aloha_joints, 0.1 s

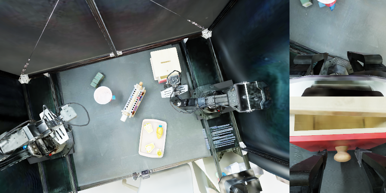R joints -7 -6 61 -64 50 134, 173 -270 53, 70 0 -71, 0 -100 1, 39. L joints 19 -32 27 1 89 -5, 74 279 253, 4 -9 -99, -92 -39 0, 39. Camera 41 -83 1002, 9 -3 -100, -25 -97 0
[0.327, -0.564, 0.464, 0.020, 1.557, -0.081, 0.65, -0.127, -0.098, 1.066, -1.121, 0.873, 2.335, 0.65]

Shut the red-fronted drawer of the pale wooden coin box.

[0.327, -0.564, 0.464, 0.020, 1.557, -0.081, 0.66, -0.188, -0.105, 1.063, -1.160, 0.847, 2.319, 0.66]
